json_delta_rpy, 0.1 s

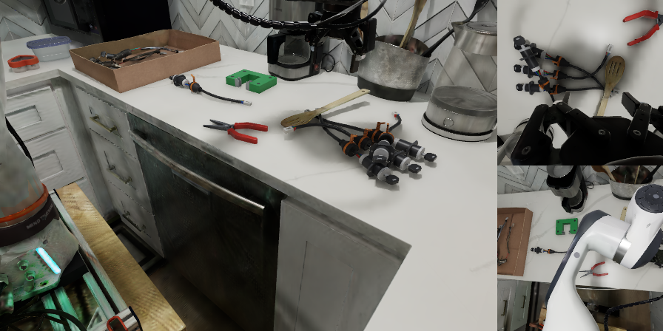R 625 -222 164, -1 -2 -100, -3 100 -2, 84. Camera 37 -607 392, 54 61 -58, 75 -67 -2

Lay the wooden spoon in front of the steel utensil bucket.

{"arm": {"position": {"x": 2.2, "y": -1.9, "z": 0.0}, "rotation": {"roll": 0.1, "pitch": -0.1, "yaw": -0.1}}}
